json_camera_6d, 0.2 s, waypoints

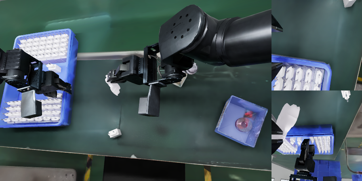R -71 -40 534, -76 14 64, -65 -24 -72, 9. L -283 7 663, 20 34 92, -97 20 13, 57. Camera 715, -19 -28 -94
{"right": {"position": [-0.071, -0.040, 0.534], "rotation": [-0.052, 0.961, -0.271, -0.653, -0.239, -0.718], "gripper": 0.009}, "left": {"position": [-0.283, 0.007, 0.663], "rotation": [0.143, 0.919, -0.367, -0.970, 0.205, 0.135], "gripper": 0.057}}

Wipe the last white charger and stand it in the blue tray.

{"right": {"position": [-0.071, -0.040, 0.535], "rotation": [-0.053, 0.961, -0.270, -0.653, -0.238, -0.719], "gripper": 0.000}, "left": {"position": [-0.255, 0.030, 0.655], "rotation": [0.170, 0.914, -0.369, -0.965, 0.230, 0.126], "gripper": 0.058}}
